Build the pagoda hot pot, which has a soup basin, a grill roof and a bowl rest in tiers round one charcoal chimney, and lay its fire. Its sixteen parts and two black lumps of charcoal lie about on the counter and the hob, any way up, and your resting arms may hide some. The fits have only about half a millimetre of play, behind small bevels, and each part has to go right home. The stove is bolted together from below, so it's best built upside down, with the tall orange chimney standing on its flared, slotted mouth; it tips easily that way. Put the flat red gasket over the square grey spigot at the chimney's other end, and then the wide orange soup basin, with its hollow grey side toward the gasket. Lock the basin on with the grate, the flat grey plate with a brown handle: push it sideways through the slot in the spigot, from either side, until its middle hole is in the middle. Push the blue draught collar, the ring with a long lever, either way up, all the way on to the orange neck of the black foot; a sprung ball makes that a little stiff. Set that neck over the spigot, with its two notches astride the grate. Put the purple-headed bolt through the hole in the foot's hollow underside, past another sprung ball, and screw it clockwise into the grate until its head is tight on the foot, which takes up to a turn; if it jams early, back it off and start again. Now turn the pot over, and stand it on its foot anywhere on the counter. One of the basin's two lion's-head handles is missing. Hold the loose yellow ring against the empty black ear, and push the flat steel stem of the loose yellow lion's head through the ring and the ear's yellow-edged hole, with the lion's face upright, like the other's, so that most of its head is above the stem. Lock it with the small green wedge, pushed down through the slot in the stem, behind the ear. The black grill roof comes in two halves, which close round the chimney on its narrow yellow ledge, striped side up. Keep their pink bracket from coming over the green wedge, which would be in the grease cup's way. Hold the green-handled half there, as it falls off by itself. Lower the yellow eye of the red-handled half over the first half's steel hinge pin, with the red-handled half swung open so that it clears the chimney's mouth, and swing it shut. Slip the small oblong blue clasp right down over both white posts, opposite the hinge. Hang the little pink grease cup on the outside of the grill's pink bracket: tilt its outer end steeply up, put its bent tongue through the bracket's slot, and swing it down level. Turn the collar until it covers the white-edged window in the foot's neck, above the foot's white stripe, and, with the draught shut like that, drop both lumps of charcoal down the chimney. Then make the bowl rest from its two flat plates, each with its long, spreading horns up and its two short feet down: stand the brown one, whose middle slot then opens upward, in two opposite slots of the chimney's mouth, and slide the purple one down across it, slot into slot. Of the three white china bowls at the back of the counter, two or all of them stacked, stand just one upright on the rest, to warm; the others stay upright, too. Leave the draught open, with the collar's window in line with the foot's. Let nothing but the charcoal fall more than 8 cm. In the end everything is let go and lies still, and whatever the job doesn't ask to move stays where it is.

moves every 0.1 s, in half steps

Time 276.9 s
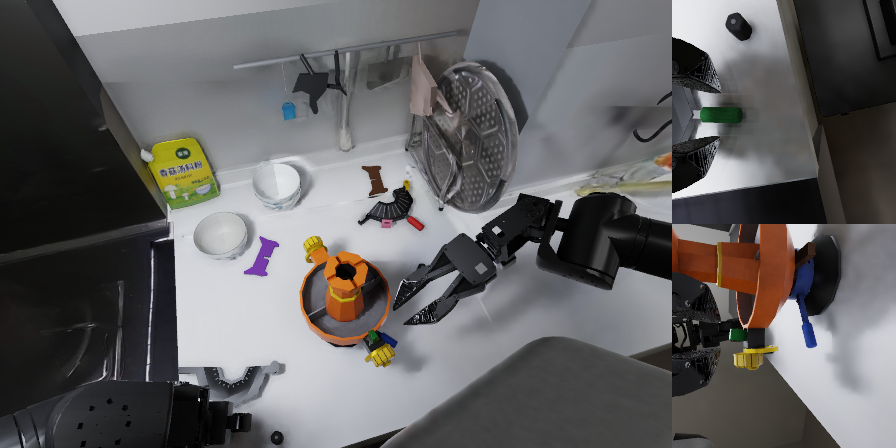C556 R527654305424548457549500413026e641597281 L451692270499599510400499499044e400573224

L500508502
L500508502
L500508502
L500504502500500500460
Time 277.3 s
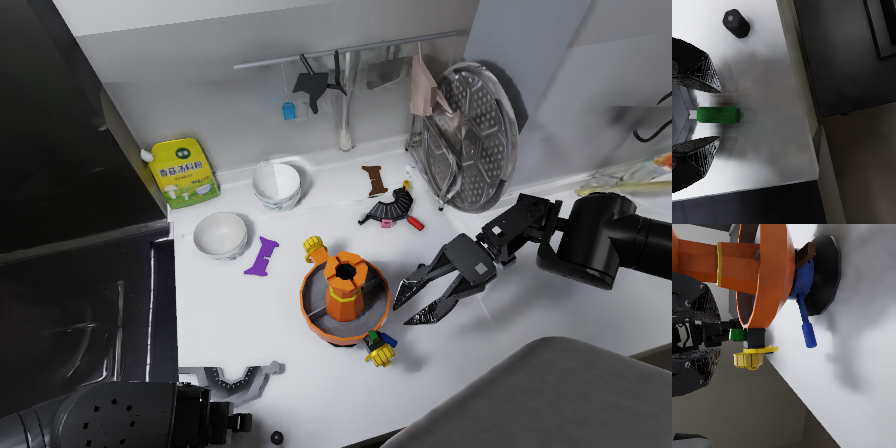C556 R527654305424548457549500413026e641597281 L451693270499599510400499499039e400574225

L500502502500500500460
L500500502500500500467
L500500502500500500485
L500500502500500500485
L500500502500500500485
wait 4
L500488500
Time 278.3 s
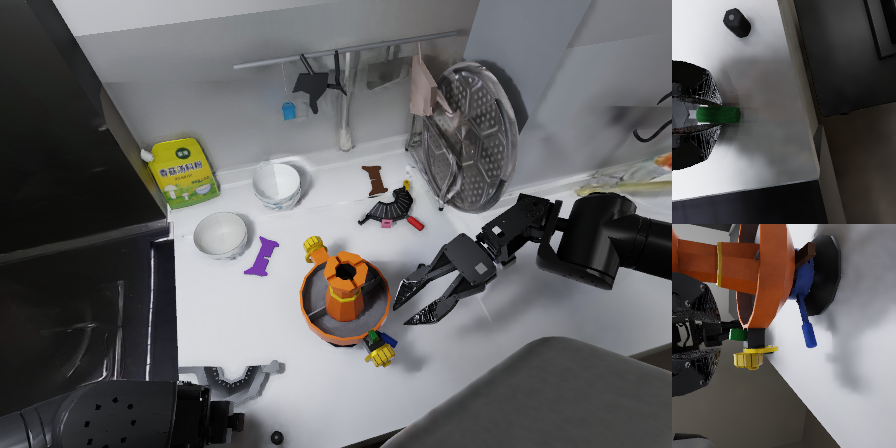C556 R527654305424548457549500413026e641597281 L451693271499600510400499499017e400574225

L500476500
L500470502
L500470502
L498480500
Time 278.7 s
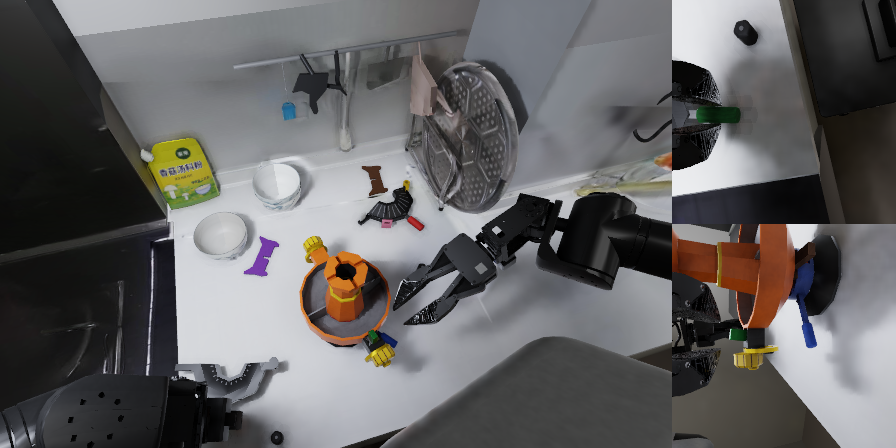C556 R527654305424548457549500413026e641597281 L451688271499599510400499499017e400572222

L498478501
L499474498
L500470502
L500470502
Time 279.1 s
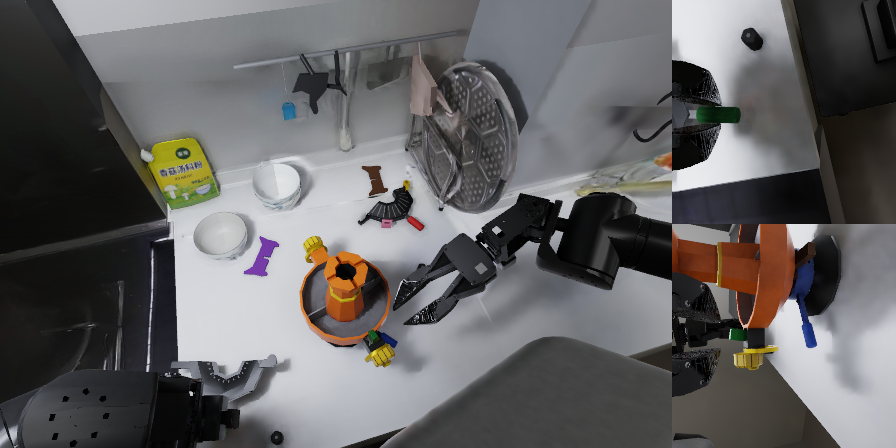C556 R527654305424548457549500413026e641597281 L451683271499600510400499499017e400571219

L500478502
L500490502
Le497510493
Le497510493
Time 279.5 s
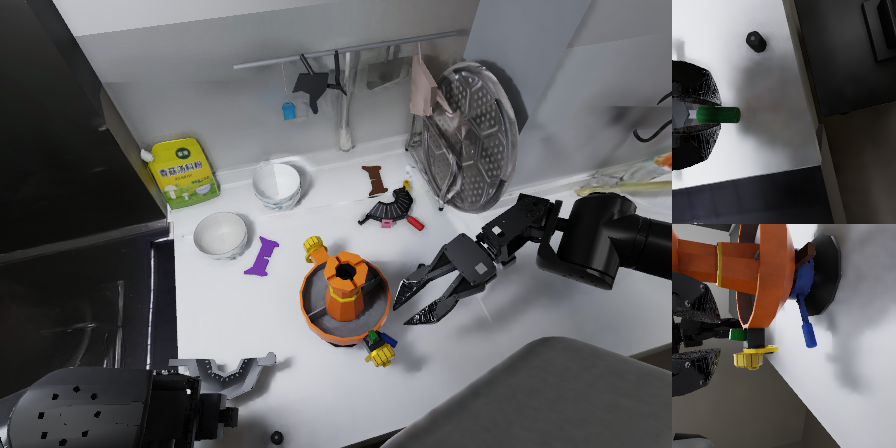C556 R527654305424548457549500413026e641597281 L451681271499599510400499499017e399571218

hold
hold
hold
R499490506494504501535 L502496500501504494490
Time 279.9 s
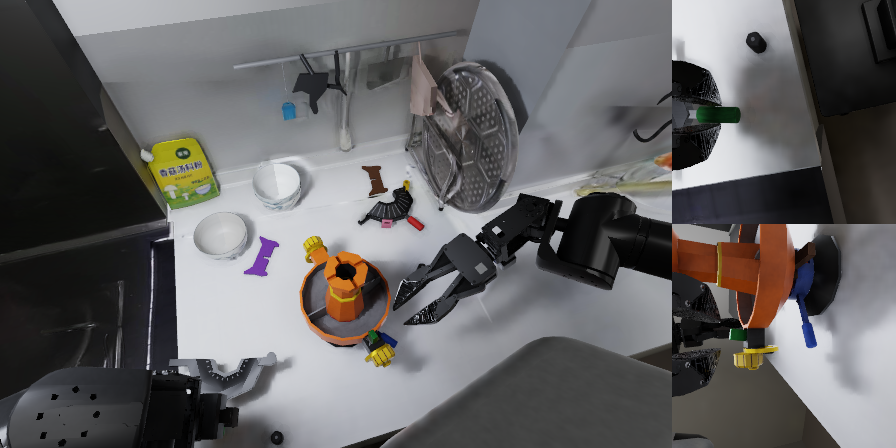C556 R527653305423547457549499413030e641597281 L452681271500599510400500500017e399572217

R497478512487510501535 L505492503501508486490
R500474516485512501526 L506488510502508482490
R501476515488510499510 L504490511504508484490
R499478514492506500500 L505488512503506488490
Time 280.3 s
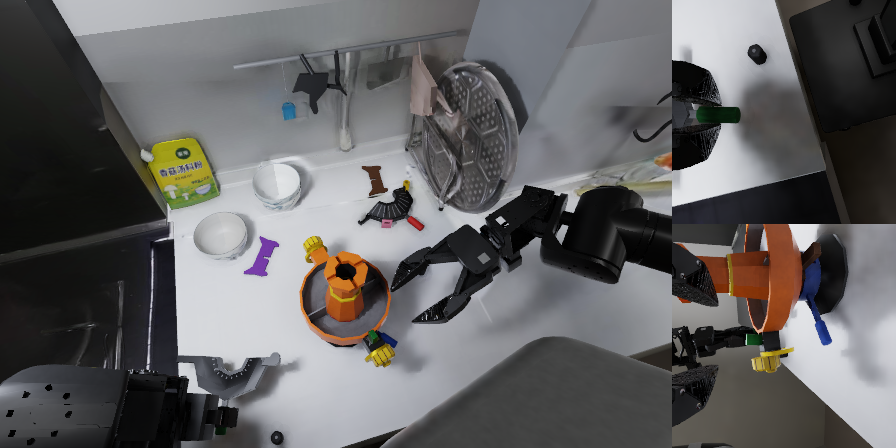C556 R527648307420543458543491410060e642596280 L453679271512599510401511507017e398574213

R499476514494504501500 L507484512502504490490
R498476516494504499500 L509482512504504491490
R497474514494504499500 L509484512504504491490
R497472514496504501500 L509484512503504488490
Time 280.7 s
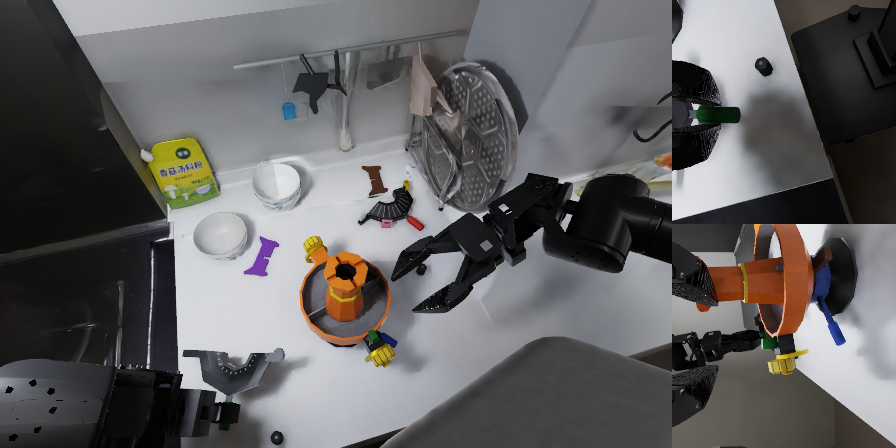C556 R526643310419541458540486409060e641595281 L455676273520597511402518510017e398574211

R499472514496504501500 L509484514502504490490
R498474516494504499500 L509484514504504491490
R499484512 L506490510503504495490
R498482510498502501500 L506488510501502494490
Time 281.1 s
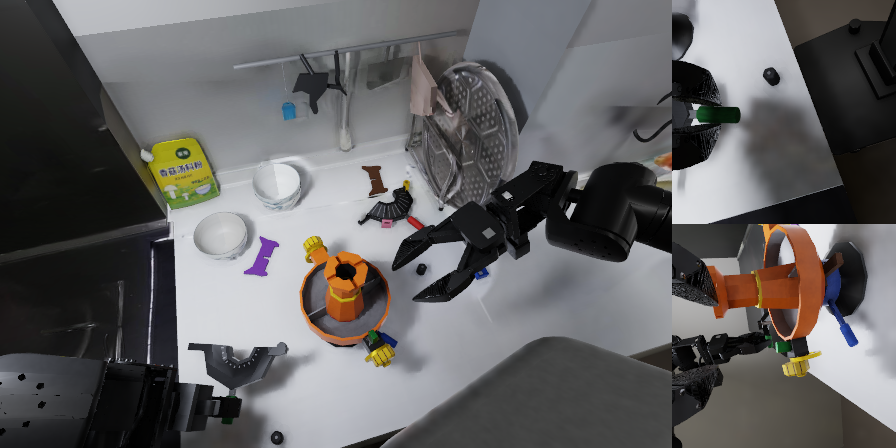C556 R526638312418540459538483409060e641594282 L457674275526596512404524513017e398574211

R498478510496504501500 L512482511502504492490
R497474514496504499500 L513478513502504490490
R498474516496502499500 L513478515502504490490
R496474516496502501500 L510480517504504491490
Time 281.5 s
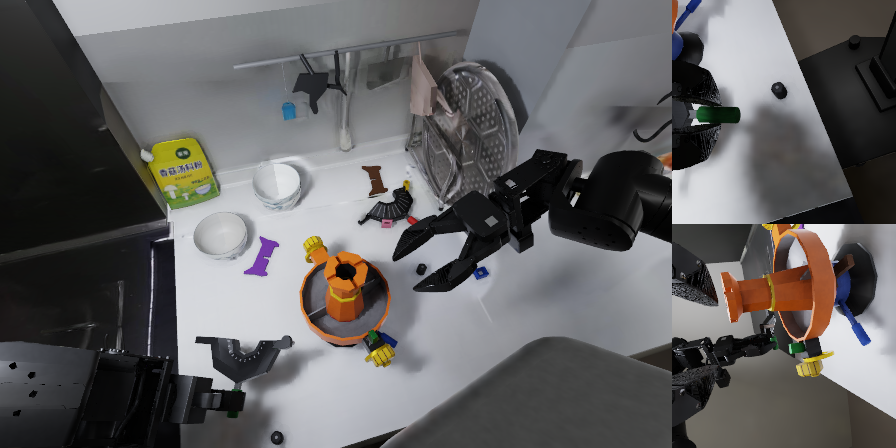C556 R526633315417538459536480409060e641592282 L460670277533594512406531516017e398573211

R497474514496504501500 L511480515504504491490
R497474514496504499500 L513478513502504490490
R498482510 L508486510503502495490
R498482510498502501500 L507486512503502495490
